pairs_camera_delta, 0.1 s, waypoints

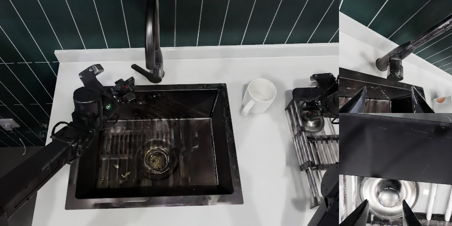R 443 6 867, -4 26 96, 99 -9 7, 41. L -127 -83 813, 36 -61 70, 73 -28 -62, 55. Camera 829, 0 -46 -89

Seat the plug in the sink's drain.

R: position x=+0 y=+5 z=+11 rotation rx=+0.0 ry=+0.3 rz=+0.4 grip=+1 | L: position x=+0 y=+0 z=+0 rotation rx=-0.1 ry=-0.4 rz=+0.2 grip=+1
